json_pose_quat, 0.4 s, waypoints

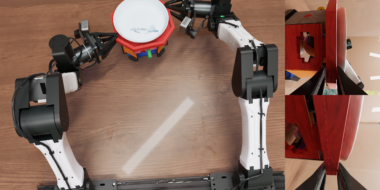R 587 -54 159, 20 98 -4, 0 4 100, 18. L 479 131 156, 49 -87 -4, -1 -5 100, 18. Camera 30 52 850, 33 0 -94, -6 -100 -2
{"right": {"position": [0.587, -0.054, 0.159], "rotation": [0.073, 0.067, 0.717, 0.690], "gripper": 0.018}, "left": {"position": [0.479, 0.131, 0.156], "rotation": [0.669, 0.700, 0.169, 0.186], "gripper": 0.018}}

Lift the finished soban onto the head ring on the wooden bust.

{"right": {"position": [0.588, -0.055, 0.159], "gripper": 0.024}, "left": {"position": [0.479, 0.131, 0.155], "rotation": [0.669, 0.700, 0.170, 0.184], "gripper": 0.024}}
